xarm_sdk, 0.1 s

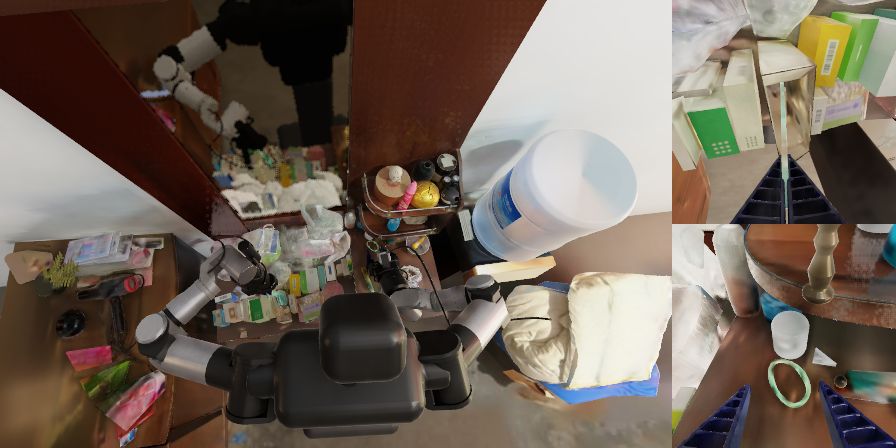R 387 -148 43, 85 24 -47, 28 -96 0, 57. L 235 259 100, -16 -17 -97, 16 -98 14, 4. Camera 73 16 1331, 32 -1 -95, -6 -100 -1
right.set_servo_cartesian([387.4, -147.5, 43.2, 179.9, -61.9, 16.1])
right.set_gripper_position(465)
left.set_servo_cartesian([234.7, 259.0, 99.9, 171.6, 10.5, 7.8])
left.set_gripper_position(33)

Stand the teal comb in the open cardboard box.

right.set_servo_cartesian([387.6, -151.6, 41.3, 179.2, -61.9, 16.6])
right.set_gripper_position(458)
left.set_servo_cartesian([233.8, 259.9, 97.7, 171.7, 10.5, 7.7])
left.set_gripper_position(0)
